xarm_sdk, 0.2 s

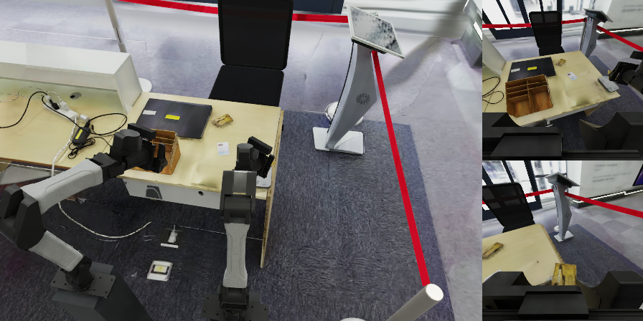R 559 -256 90, 84 -39 -39, -44 -89 -6, 51. L 392 106 227, 83 -22 -52, -26 -96 0, 70. Camera -300 -329 1087, 65 12 -75, 18 -98 0
right.set_servo_cartesian([559.3, -256.2, 89.9, -170.7, -66.9, -34.9])
right.set_gripper_position(589)
left.set_servo_cartesian([392.3, 106.3, 227.3, 180.0, -58.8, -15.2])
left.set_gripper_position(802)

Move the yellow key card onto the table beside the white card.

right.set_servo_cartesian([558.9, -255.5, 86.6, -171.3, -66.7, -34.3])
right.set_gripper_position(525)
left.set_servo_cartesian([392.3, 106.3, 227.3, 179.9, -59.0, -15.1])
left.set_gripper_position(804)
